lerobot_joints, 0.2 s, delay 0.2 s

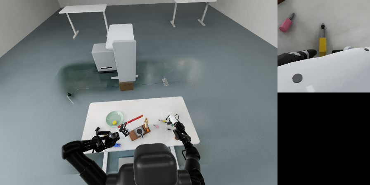R joints 39 -17 53 39 -99 5 -6, 553 -270 30, 31 70 -64, 91 -41 0, 27, tips -26 117 185, -32 168 206, -38 125 157, -59 130 148, -79 136 140. L joints -107 49 28 -121 -118 20 -28, 425 143 280, 93 -36 1, 1 0 -100, 19, tips 10 119 196, 12 172 203, 23 127 151, 45 133 146, 66 138 140. Camera -45 34 1238, 65 -2 -76, -5 -100 -2
{"right_j1.pos": 39.2, "right_j2.pos": -16.8, "right_j3.pos": 52.6, "right_j4.pos": 38.8, "right_j5.pos": -98.9, "right_j6.pos": 4.5, "right_j7.pos": -5.8, "right_grip.pos": 28, "right_thumb_x.pos": -26.4, "right_thumb_y.pos": 117.0, "right_thumb_z.pos": 185.3, "right_index_x.pos": -32.1, "right_index_y.pos": 168.3, "right_index_z.pos": 206.4, "right_middle_x.pos": -38.2, "right_middle_y.pos": 124.8, "right_middle_z.pos": 157.0, "right_ring_x.pos": -58.6, "right_ring_y.pos": 130.3, "right_ring_z.pos": 148.2, "right_little_x.pos": -78.9, "right_little_y.pos": 136.4, "right_little_z.pos": 140.3, "left_j1.pos": -107.0, "left_j2.pos": 49.2, "left_j3.pos": 27.8, "left_j4.pos": -120.6, "left_j5.pos": -118.0, "left_j6.pos": 19.6, "left_j7.pos": -27.9, "left_grip.pos": 20, "left_thumb_x.pos": 9.7, "left_thumb_y.pos": 118.5, "left_thumb_z.pos": 196.2, "left_index_x.pos": 12.2, "left_index_y.pos": 172.4, "left_index_z.pos": 202.7, "left_middle_x.pos": 22.9, "left_middle_y.pos": 127.2, "left_middle_z.pos": 150.8, "left_ring_x.pos": 44.6, "left_ring_y.pos": 132.9, "left_ring_z.pos": 145.6, "left_little_x.pos": 65.9, "left_little_y.pos": 137.6, "left_little_z.pos": 140.2}

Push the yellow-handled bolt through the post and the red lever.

{"right_j1.pos": 41.0, "right_j2.pos": -13.4, "right_j3.pos": 52.0, "right_j4.pos": 34.2, "right_j5.pos": -99.6, "right_j6.pos": 3.1, "right_j7.pos": -4.6, "right_grip.pos": 19, "right_thumb_x.pos": -26.3, "right_thumb_y.pos": 117.3, "right_thumb_z.pos": 185.2, "right_index_x.pos": -32.3, "right_index_y.pos": 164.8, "right_index_z.pos": 205.7, "right_middle_x.pos": -38.2, "right_middle_y.pos": 124.8, "right_middle_z.pos": 157.0, "right_ring_x.pos": -58.6, "right_ring_y.pos": 130.3, "right_ring_z.pos": 148.2, "right_little_x.pos": -78.9, "right_little_y.pos": 136.4, "right_little_z.pos": 140.3, "left_j1.pos": -107.0, "left_j2.pos": 49.2, "left_j3.pos": 27.8, "left_j4.pos": -120.6, "left_j5.pos": -118.0, "left_j6.pos": 19.6, "left_j7.pos": -27.9, "left_grip.pos": 0, "left_thumb_x.pos": 9.7, "left_thumb_y.pos": 118.3, "left_thumb_z.pos": 196.2, "left_index_x.pos": 12.2, "left_index_y.pos": 172.4, "left_index_z.pos": 202.7, "left_middle_x.pos": 22.9, "left_middle_y.pos": 127.2, "left_middle_z.pos": 150.8, "left_ring_x.pos": 44.6, "left_ring_y.pos": 132.9, "left_ring_z.pos": 145.6, "left_little_x.pos": 65.9, "left_little_y.pos": 137.6, "left_little_z.pos": 140.2}
